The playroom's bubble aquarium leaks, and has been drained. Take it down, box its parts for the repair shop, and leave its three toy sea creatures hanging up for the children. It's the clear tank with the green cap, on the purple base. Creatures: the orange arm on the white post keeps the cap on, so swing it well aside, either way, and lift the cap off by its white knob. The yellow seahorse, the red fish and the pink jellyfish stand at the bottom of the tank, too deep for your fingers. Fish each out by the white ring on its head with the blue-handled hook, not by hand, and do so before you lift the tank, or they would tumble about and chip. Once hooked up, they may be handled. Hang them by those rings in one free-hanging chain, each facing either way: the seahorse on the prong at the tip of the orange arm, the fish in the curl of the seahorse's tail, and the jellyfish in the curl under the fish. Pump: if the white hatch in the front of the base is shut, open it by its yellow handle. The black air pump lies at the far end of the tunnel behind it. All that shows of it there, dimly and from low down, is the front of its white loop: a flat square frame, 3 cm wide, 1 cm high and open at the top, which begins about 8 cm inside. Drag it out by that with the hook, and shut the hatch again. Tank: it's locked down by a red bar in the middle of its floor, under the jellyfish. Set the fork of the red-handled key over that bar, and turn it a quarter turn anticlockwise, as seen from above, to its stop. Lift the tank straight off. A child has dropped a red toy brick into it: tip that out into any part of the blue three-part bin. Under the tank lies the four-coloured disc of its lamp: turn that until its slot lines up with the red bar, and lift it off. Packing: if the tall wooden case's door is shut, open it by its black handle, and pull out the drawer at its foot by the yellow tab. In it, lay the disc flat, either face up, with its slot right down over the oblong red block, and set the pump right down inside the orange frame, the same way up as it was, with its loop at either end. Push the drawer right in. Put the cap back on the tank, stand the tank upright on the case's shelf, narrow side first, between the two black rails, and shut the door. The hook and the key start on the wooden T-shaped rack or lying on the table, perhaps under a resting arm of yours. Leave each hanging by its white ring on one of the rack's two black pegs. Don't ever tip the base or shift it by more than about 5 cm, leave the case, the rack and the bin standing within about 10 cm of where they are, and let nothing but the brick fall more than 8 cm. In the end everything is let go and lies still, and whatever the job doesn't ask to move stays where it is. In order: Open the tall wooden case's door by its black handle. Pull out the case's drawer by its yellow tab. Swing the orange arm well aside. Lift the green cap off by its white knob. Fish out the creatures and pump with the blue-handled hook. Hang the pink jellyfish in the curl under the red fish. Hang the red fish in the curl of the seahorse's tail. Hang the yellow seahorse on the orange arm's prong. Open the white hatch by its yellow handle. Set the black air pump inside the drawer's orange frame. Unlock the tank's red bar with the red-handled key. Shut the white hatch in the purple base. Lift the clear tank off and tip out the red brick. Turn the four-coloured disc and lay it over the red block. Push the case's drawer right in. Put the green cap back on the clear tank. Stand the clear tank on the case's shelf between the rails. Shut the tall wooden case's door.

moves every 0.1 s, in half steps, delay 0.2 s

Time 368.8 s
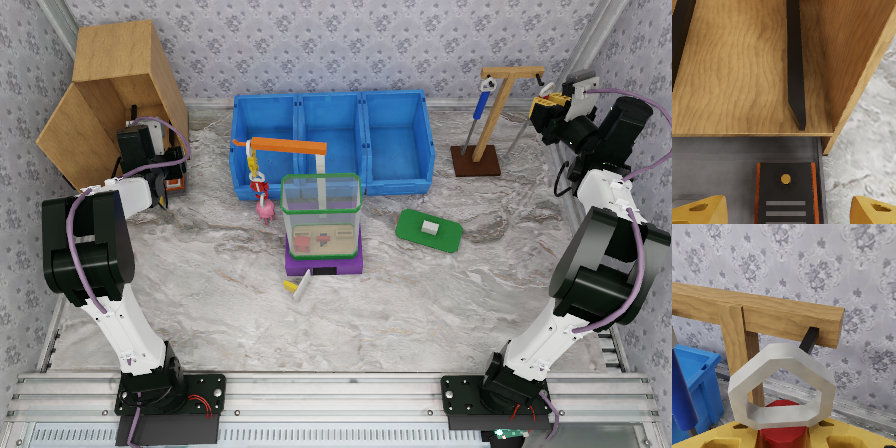C561 R597669416462515591592500539016 L400713414487560579599500517048

R493498501
R493498501
R493496501
R493498501
R493498501
R493498501
R493498501
R493498501
R493498501
R495498502
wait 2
R499504469493500505490 L521494491503514499500
R498510442487500507490 L541486484506528497500
R499506437487500507490 L544486483508530498500
R480470438492504502490 L550474468513536498500
R459444447497508498490 L555452464519540499500
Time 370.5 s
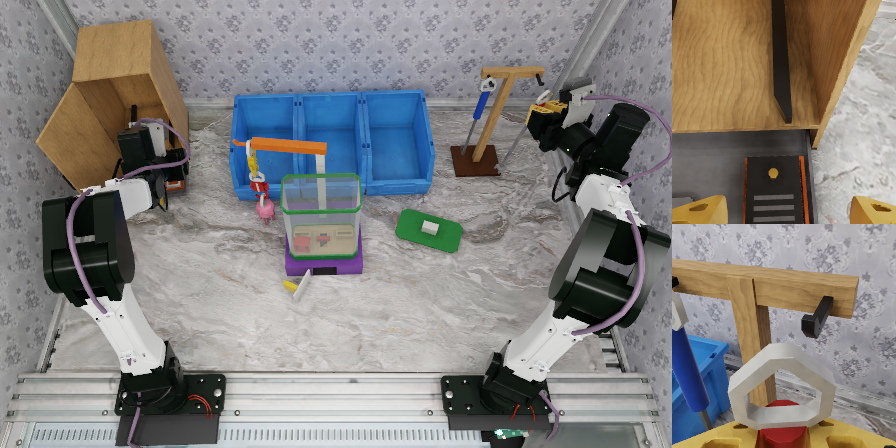C561 R596673412460518590592504539016 L402715413492561579599498512048

R450444451497508498490 L555440464522540498500
R443446454494510499490 L555436464522540498500
R445456455490510501490 L552444460522540498500
R449466455486510504490 L549456454519538499500
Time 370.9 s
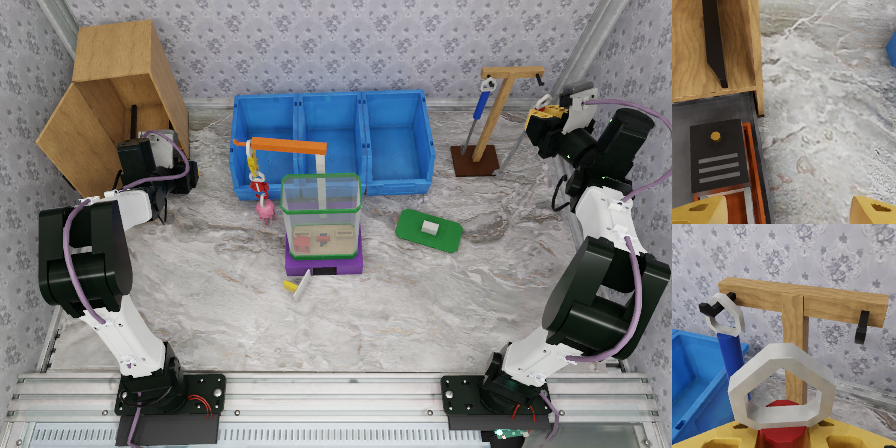C561 R590665404461517590592502539016 L410714407508560580600495495048

R452462455489510503490 L549460454517538498494
R452458455489512503490 L549460454517538498494
R452456455490512501490 L549460454518538496488
R453448453493512501490 L548464451515538497491
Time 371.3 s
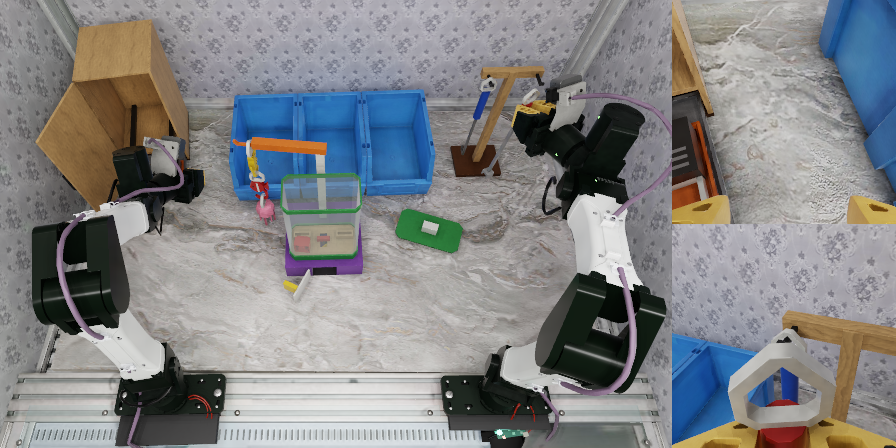C561 R580656399461518590592502539016 L417711401523556580597493478044

R458440456496512500490 L548468451514536496500
R460430457498514499490 L549472450512536495500
R473434466501512498490 L540480454507530495500
R471432461501512498490 L543482448505532496500
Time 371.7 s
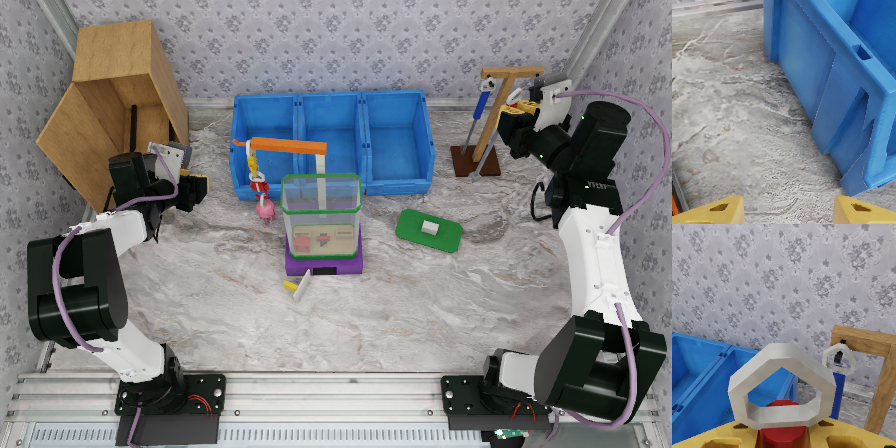C561 R571650393462519590592502539016 L424707395537551578592492462034

R467434456499514497490 L547486441503534495500
R458434451499514497490 L551486434504536493500
R457426446501514498490 L554484432504538493500
R464426445501516498490 L556484433505538491500
